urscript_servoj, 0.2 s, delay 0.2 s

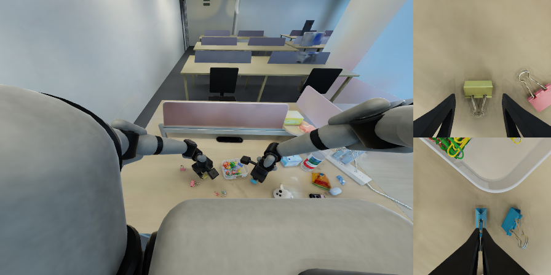R joints -66 31 -113 -75 76 29 -2, 383 -210 51, 3 4 -100, 76 -65 0, 4. L joints -51 25 -88 -71 -21 -6 -49, 417 72 34, -13 -10 -99, -64 77 1, 49. Torso joints 698. Base. Camera 63 60 689, 71 0 -71, 0 -100 0
servoj([-1.1527, 0.5413, -1.9677, -1.3120, 1.3213, 0.5031, -0.0337]) # right
rq_move(245) # right
servoj([-0.8897, 0.4321, -1.5419, -1.2395, -0.3736, -0.1006, -0.8627]) # left
rq_move(115) # left
set_torso([0.698])
set_base([0.000, 0.000, 0.0000])

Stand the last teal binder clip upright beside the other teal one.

servoj([-1.1339, 0.5402, -1.9630, -1.2933, 1.3161, 0.4935, -0.0346]) # right
rq_move(254) # right
servoj([-0.8480, 0.3987, -1.5310, -1.1828, -0.4015, -0.1143, -0.8562]) # left
rq_move(118) # left
set_base([0.000, 0.000, -0.0007])
